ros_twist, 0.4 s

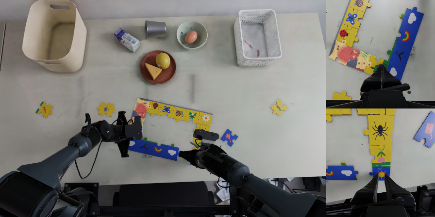R 135 -130 31, -2 1 -100, -23 -97 0, 16. L 229 119 15, 5 -35 -94, -100 -10 -1, 0. Camera 156 7 834, 21 -1 -98, -1 -100 0

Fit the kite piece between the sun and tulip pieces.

right_twist: {linear: {x: 0.076, y: -0.115, z: 0.011}, angular: {x: 0.01, y: -0.02, z: -0.42}}
right_gripper: {position: 0.065}
left_twist: {linear: {x: -0.001, y: -0.001, z: 0.000}, angular: {x: 0.00, y: 0.00, z: 0.00}}
left_gripper: {position: 0.000}
